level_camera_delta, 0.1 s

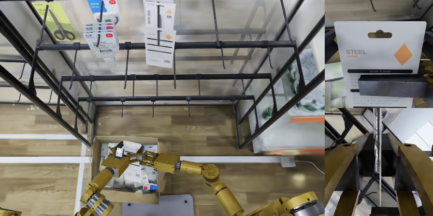R -161 1310 252, -94 24 24, -33 -70 -63, 5. L -148 1282 293, 32 71 63, 95 -20 -25, 90. Camera 1909, -1 94 35, 100 1 0

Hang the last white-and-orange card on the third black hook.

R500500500500500500495 L500500500500500500501
